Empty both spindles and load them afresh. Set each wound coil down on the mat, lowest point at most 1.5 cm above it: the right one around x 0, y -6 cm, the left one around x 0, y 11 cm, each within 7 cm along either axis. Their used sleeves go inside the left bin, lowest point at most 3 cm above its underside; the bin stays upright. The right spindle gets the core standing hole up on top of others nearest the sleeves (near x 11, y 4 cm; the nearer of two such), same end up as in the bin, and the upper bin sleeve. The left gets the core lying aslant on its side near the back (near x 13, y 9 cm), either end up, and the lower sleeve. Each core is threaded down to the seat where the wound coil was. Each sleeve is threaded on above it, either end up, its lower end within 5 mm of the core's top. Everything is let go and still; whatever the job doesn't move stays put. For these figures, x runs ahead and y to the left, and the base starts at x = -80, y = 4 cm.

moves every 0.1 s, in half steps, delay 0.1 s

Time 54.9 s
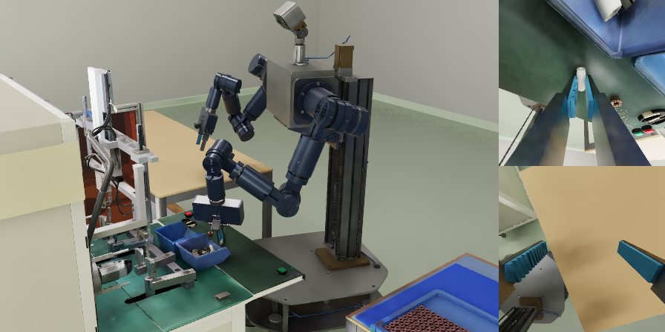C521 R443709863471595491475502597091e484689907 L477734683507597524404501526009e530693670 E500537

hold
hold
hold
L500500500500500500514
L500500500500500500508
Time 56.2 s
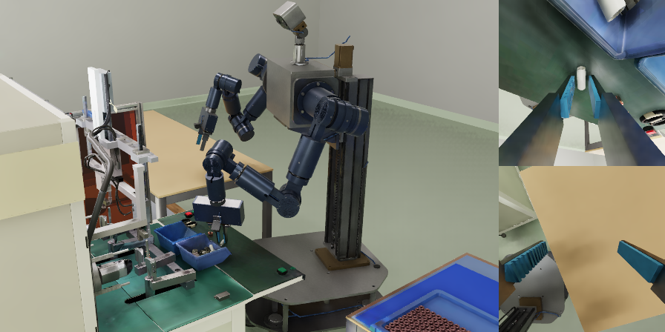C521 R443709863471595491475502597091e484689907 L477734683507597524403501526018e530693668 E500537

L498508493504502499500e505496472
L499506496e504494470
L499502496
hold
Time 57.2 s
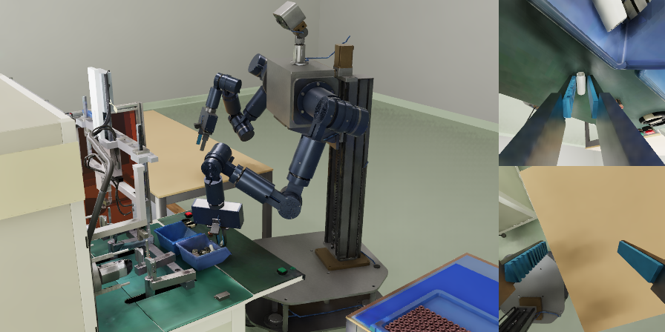C521 R443709863471595491475502597091e484689907 L477736681508596527404500527015e531692664 E500537

L500500500500500500494
L500500500500500500495
L500500500500500500495
L500500500500500500495
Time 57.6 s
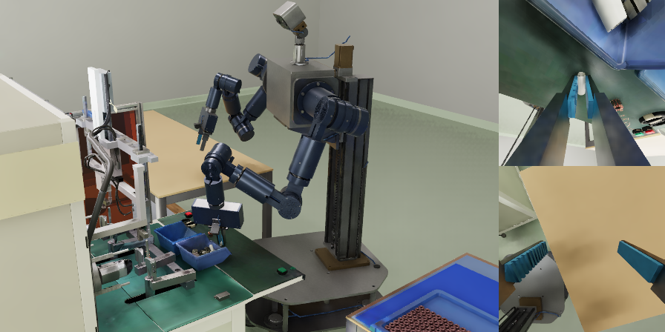C521 R443709863471595491475502597091e484689907 L477736681508596527404500527009e531692664 E500537

L500500500500500500506
hold
hold
hold
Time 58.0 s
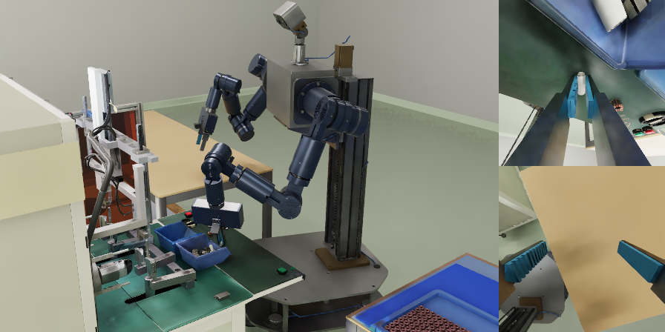C521 R443709863471595491475502597091e484689907 L477736681508596527404500527009e531692664 E500537

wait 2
L500494500
L500488500
L496468499
L493448496
L481438493495502505500e469470469
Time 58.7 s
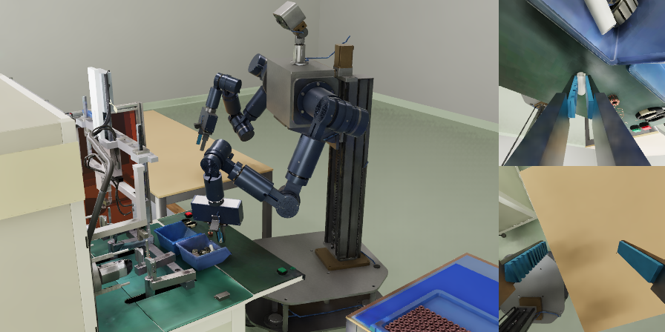C521 R443709863471595491475502597091e484689907 L476729681508596526404501527009e528690663 E500537

L472436490490502508500e467464460
L462450488482506514500
L454460488474508520500
L449470488472508521500
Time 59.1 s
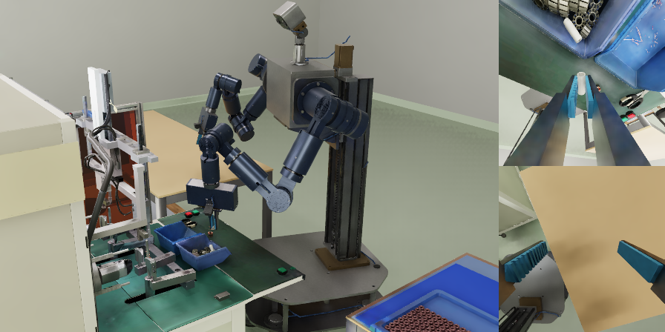C521 R443709863471595491475502597091e484689907 L470719679501599516405496530009e522684659 E500537

L447476490469510523500e481472472
L447476490469510525500e482470468
L447476488469510525500
L447476488469510523500
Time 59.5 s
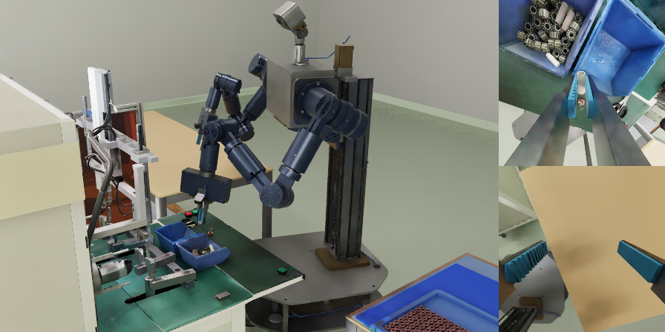C521 R443709863471595491475502597091e484689907 L457713676482598490409487540009e517679655 E500537

L445474487469510523500
L445474489469510525500
L447476490469510525500
L447476490469510525500
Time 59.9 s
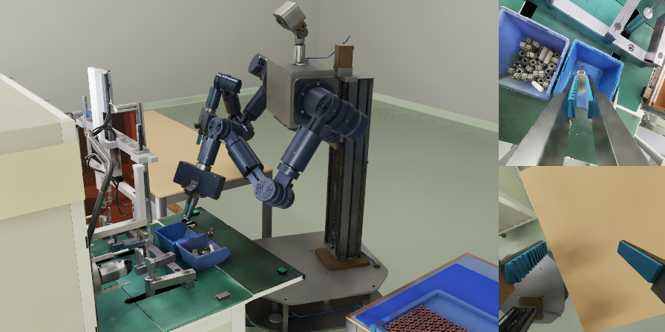C521 R443709863471595491475502597091e484689907 L445707674463588470416481551009e514676655 E500537

L445474489469510525500
L447474490469510523500e502516525
L447474490469510523500e506526531
L448478494470508525500
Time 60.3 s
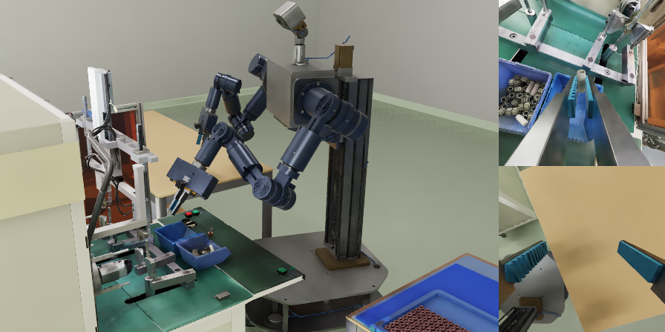C521 R443709863471595491475502597091e484689907 L433702671446571455423480561009e513676657 E500537

L448476492469510525500
L447472490469510523500
L449474490469508523500e514524518
L446474492469510525500e520530520
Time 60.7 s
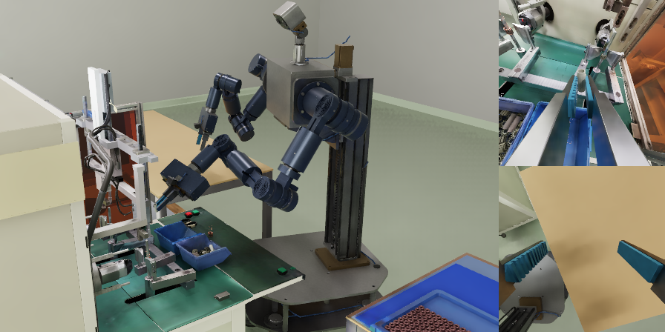C521 R443709863471595491475502597091e484689907 L421696669431547444431483571009e513677658 E500537

L448474492469510525500
L448474492469510523500
L448474492469510523500
L448474492469510525500e508512508
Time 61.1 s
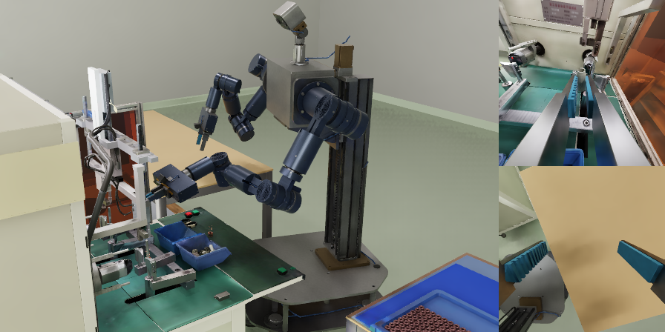C521 R443709863471595491475502597091e484689907 L410690667421520442440489579009e515680660 E500537

L448474492469510525500e506510510
L452478493474510520500
L453478490475508516500
L458482487482504512500
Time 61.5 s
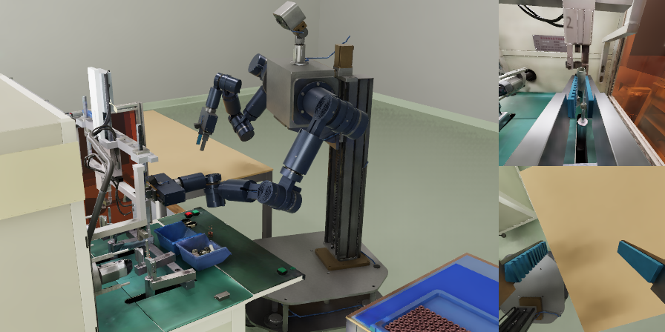C521 R443709863471595491475502597091e484689907 L399685664416495446446498584009e515681661 E500537

L463486484490502508500e499506518
L476492489e509518519
L489500495
L494500498
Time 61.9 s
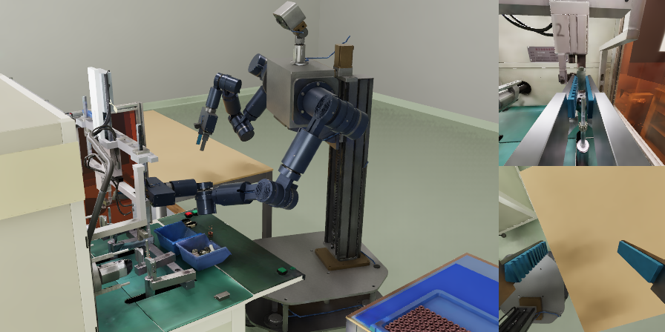C521 R443709863471595491475502597091e484689907 L394683662416490447447499585009e514680663 E500537

hold
hold
hold
L500504500
L499508502
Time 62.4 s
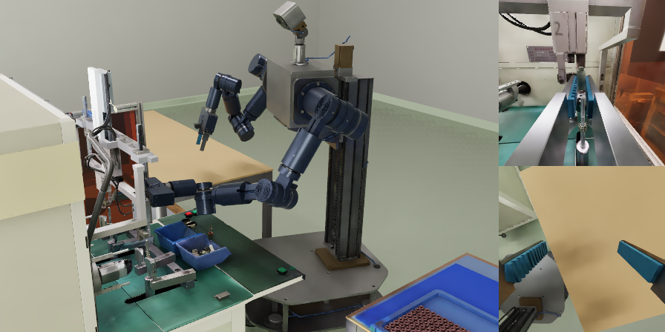C521 R443709863471595491475502597091e484689907 L393684662416490447447499585009e514681664 E500537

L498516501
L498522501e517522523
L496518499e518524526
L494516498
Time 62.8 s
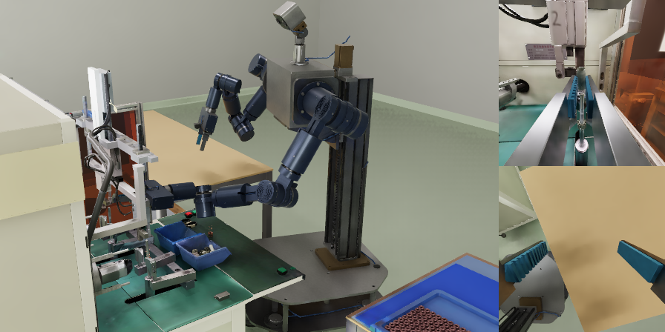C521 R443709863471595491475502597091e484689907 L393687662416490447447500585009e515682667 E500537

L495508497
L497502497
L498500499e508508508
Le508510508
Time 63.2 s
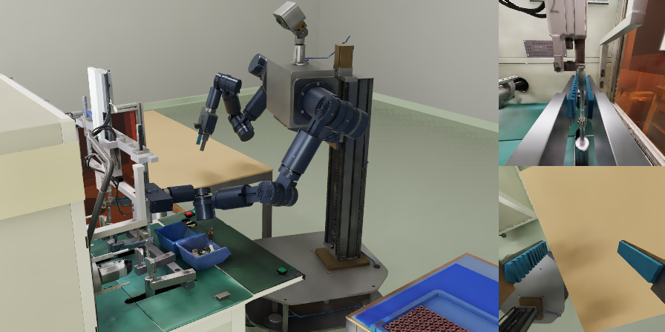C521 R443709863471595491475502597091e484689907 L392688661416489447447499585009e516683668 E500537

hold
hold
hold
L499502498
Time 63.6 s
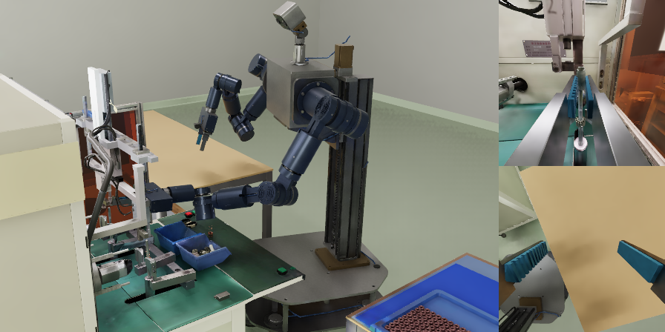C521 R443709863471595491475502597091e484689907 L392688662416490447447499585009e516684669 E500537

L497502497
L497504495
L495506495
L493506496
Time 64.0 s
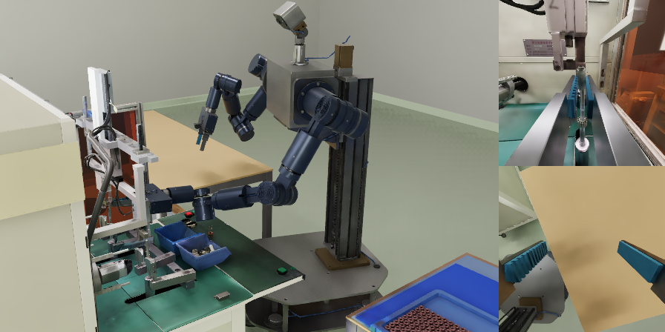C521 R443709863471595491475502597091e484689907 L391689661416490447447500585009e516684670 E500537

L493504496e502504509
L495506495501500498500e504506507
L495508495503500497500
L497508497507500489500
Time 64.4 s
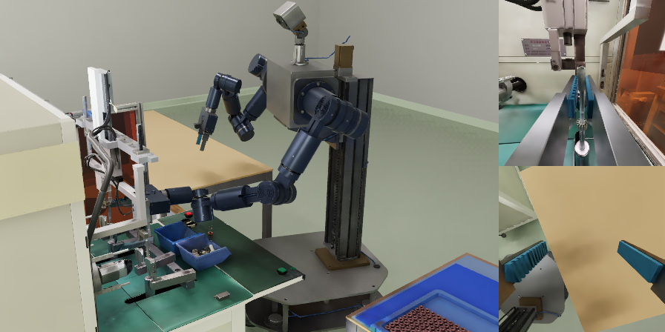C521 R443709863471595491475502597091e484689907 L390689660415490447447499585009e516684670 E500537

L499510498511500482500
L499508496516500477500
L499504498520500472500
L501506498520500472500
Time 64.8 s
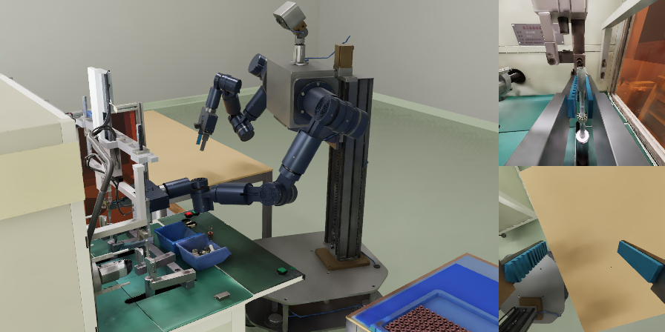C521 R443709863471595491475502597091e484689907 L389691660415511448448500585009e517685671 E500537

L500508500517500474500
L499504502512500485500
L500504500508500492500
hold
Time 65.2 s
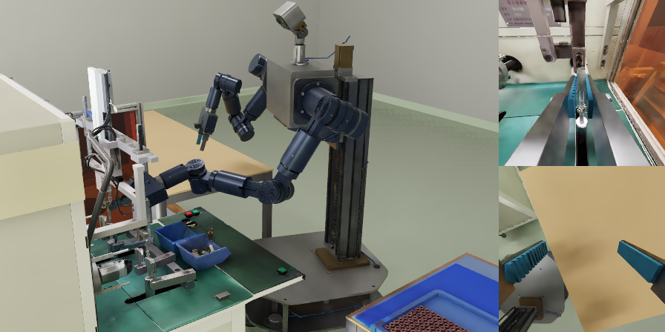C521 R443709863471595491475502597091e484689907 L389693660418528450448500585009e516684672 E500537

hold
hold
hold
L500504500500500500508
L500506500
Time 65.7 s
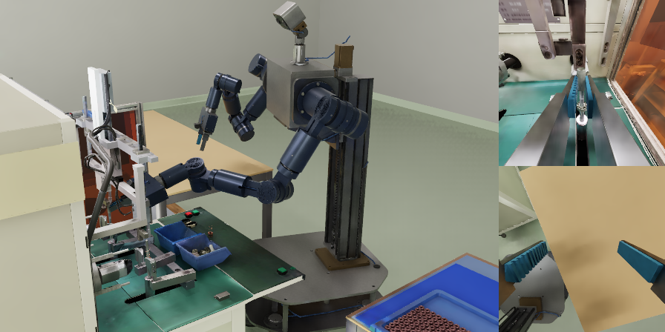C521 R443709863471595491475502597091e484689907 L389693660418528450448500585009e516684672 E500537

L500512500
L500520500
L500528500
L500534500
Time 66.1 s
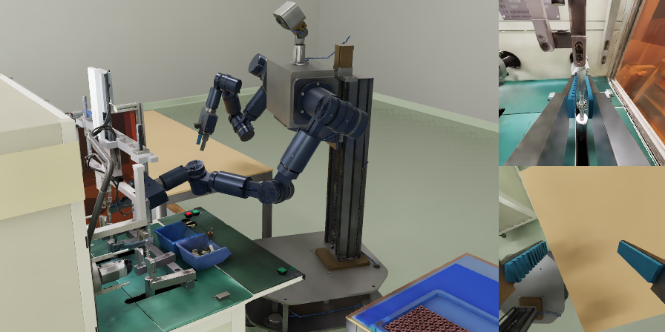C521 R443709863471595491475502597091e484689907 L389697660418528450448499585010e516684673 E500537

L500534500
L500532500
L500522500
L500512500
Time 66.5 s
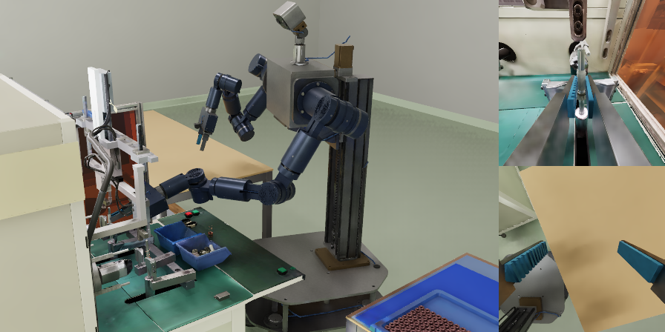C521 R443709863471595491475502597091e484689907 L389703660418528450448499585010e517685673 E500537

L500504500
hold
hold
hold
L500500500500500500515
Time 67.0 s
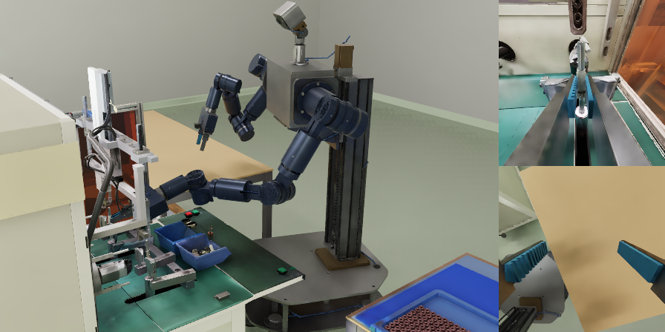C521 R443709863471595491475502597091e484689907 L389704660418528450448500585010e517685673 E500537

L500500500500500500515
hold
hold
hold
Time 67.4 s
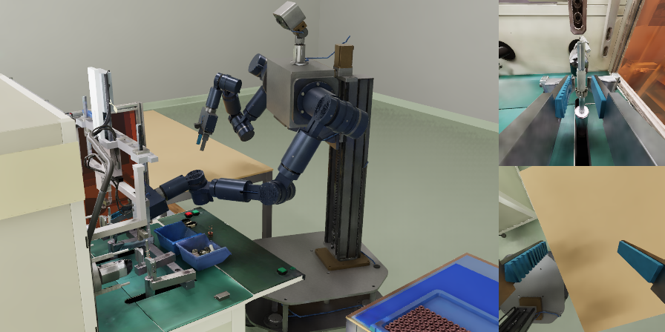C521 R443709863471595491475502597091e484689907 L389704660418528450448500585025e517686673 E500537

hold
L503500503
L507498504
L522494512
L532490519
L546490506
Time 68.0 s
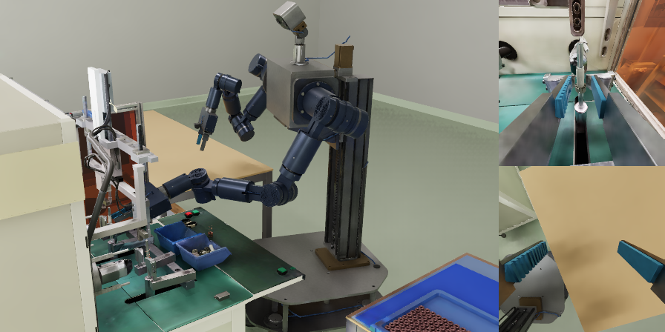C521 R443709863471595491475502597091e484689907 L392703662418528450448499585025e520687673 E500537

L559490489
L568498456
L568502431
L568508415
